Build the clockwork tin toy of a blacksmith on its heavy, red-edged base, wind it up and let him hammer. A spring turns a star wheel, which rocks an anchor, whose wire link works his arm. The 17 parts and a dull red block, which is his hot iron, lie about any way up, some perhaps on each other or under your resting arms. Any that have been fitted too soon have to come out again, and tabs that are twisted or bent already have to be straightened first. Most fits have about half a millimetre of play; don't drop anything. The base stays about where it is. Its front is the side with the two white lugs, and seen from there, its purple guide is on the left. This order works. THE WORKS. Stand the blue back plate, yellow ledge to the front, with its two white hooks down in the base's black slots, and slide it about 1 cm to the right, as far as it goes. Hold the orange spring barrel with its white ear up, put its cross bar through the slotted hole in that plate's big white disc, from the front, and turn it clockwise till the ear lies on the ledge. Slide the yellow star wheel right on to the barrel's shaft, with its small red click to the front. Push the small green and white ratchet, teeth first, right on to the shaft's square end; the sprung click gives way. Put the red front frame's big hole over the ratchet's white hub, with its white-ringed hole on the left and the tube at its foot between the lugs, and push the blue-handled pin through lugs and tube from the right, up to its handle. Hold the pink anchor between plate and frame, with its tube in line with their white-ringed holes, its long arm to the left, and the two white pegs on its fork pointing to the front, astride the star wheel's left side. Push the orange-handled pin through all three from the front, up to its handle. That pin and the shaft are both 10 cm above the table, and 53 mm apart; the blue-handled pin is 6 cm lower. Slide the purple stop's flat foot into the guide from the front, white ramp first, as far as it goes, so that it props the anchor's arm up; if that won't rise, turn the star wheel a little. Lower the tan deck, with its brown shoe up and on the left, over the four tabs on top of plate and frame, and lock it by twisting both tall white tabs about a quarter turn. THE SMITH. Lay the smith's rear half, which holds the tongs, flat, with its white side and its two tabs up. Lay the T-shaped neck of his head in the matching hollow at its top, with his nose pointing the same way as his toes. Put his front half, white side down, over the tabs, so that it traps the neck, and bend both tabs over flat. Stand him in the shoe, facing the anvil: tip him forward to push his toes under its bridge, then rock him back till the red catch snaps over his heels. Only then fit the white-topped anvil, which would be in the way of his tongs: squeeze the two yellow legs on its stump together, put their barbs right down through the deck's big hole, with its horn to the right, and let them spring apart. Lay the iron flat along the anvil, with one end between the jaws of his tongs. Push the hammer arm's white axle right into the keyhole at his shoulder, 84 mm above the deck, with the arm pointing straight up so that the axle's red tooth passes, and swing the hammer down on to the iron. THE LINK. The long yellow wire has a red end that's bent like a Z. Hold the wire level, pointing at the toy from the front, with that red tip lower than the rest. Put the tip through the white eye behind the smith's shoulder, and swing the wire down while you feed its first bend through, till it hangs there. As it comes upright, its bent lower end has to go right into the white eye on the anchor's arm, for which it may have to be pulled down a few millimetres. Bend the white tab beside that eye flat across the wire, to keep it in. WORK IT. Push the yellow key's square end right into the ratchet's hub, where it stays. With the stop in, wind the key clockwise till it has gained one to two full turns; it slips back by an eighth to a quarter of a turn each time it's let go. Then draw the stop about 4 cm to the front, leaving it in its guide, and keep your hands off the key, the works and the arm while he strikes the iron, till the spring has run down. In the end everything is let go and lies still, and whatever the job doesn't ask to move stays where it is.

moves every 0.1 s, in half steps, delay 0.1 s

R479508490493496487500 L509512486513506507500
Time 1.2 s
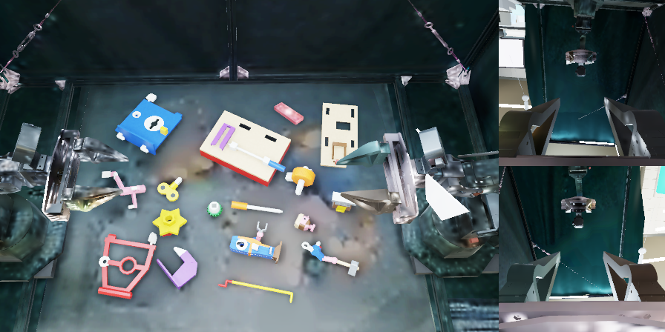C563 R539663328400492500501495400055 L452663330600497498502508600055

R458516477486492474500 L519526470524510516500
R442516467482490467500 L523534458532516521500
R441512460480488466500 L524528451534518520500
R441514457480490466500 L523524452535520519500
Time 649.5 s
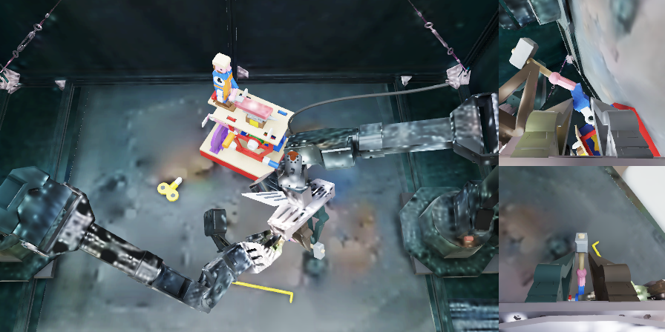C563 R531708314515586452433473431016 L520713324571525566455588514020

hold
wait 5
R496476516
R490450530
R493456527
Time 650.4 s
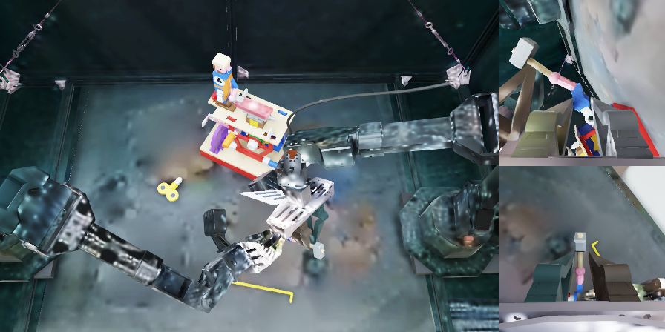C563 R530706314515586452434473430017 L520713324571525566456589514020

R495466547506506509500
R497468565513508518500
R497470559513508518500
R501478566518510524500
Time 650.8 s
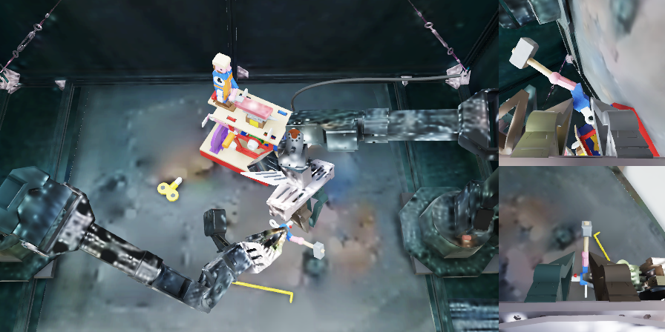C563 R530700322510589455434473430017 L520713324571525566456589514020

R505486574524510530500
R508492557518508521500
R515496561518508519500
R519498568522508523500
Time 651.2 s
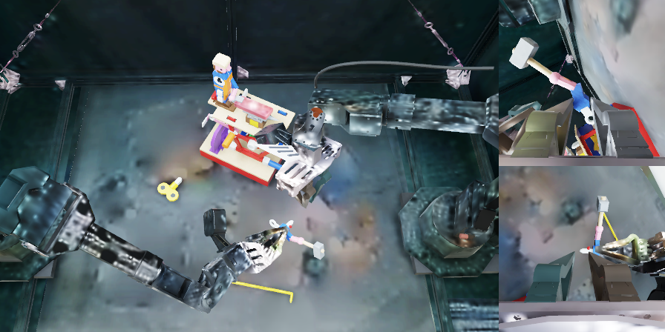C563 R529697332495594465435471430017 L520713324571525566456589514020

R517498554518508519500
R518498555518508516500 L498482524494500489490
R521498555521504516500 L497464551490498479490
R522498557520506517500 L495456561492498477490
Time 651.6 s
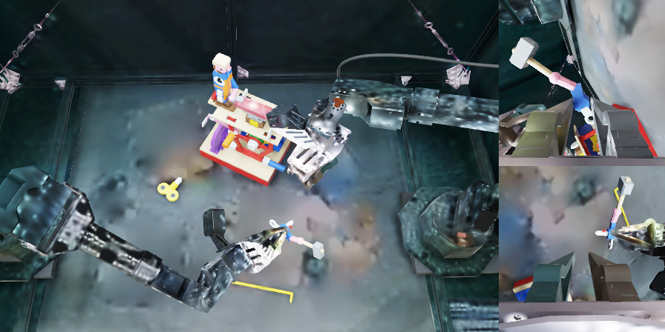C563 R531696342483596477437471428017 L520712325572524565459591512020

R524496561522508517500 L491450576490494476490
R526496564525508517500 L487450578489496474490
R525496557524506516500 L488452568489496477490
R529494558525506514500 L484454569489498477490
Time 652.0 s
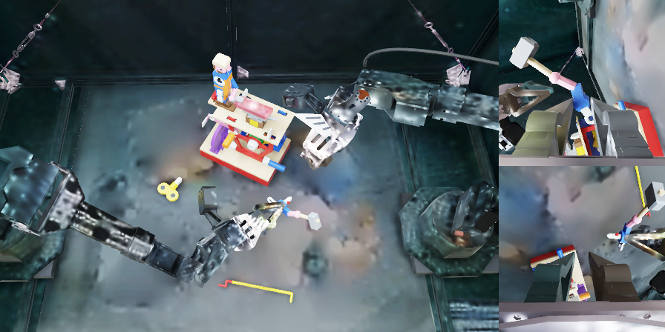C563 R534694352471595491438474426017 L518705336574517565473596504020

R532494561527506516500 L480452571487498476490
R529496555524506513500 L480458568490498479490
R532494555525506512500 L475460569489498477490
R536492557528504512500 L471458570487500476490
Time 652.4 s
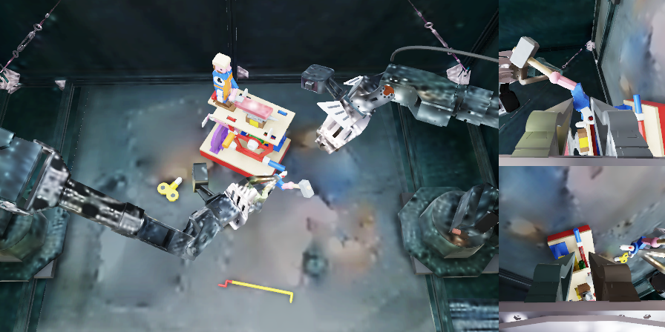C563 R539691361461592507439480423017 L515698346575512565488599497020

R534494551524506510500 L473464561489500480490
R536494551527506510500 L466464565487500479490
R538494553530506510500 L460464565486502477490
R535496547527506507500 L464468558487500482490
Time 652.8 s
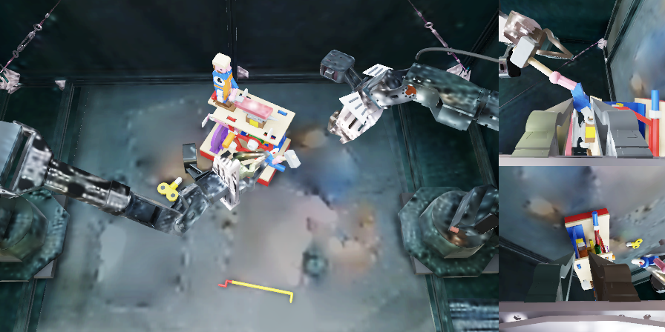C563 R544687369454586522439488421017 L511691356577506563503599488020

R538494547527506507500 L459472560487500482490
R543492547531504506500 L451474559482502479490
R538494541527506504500 L456478552485502481490
R522502526513504502500 L450480552485502484490
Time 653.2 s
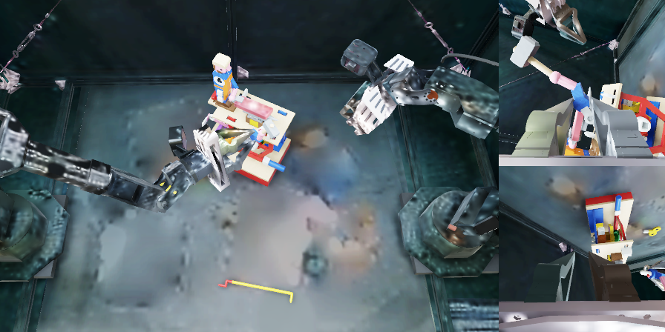C563 R550683377450578538439499421017 L504686365578502562516596477020

R510512510 L443482550482504481490
R504514504 L449488545485502484490
R504516504 L445492543485502487490
R504516504 L446498534483504489490
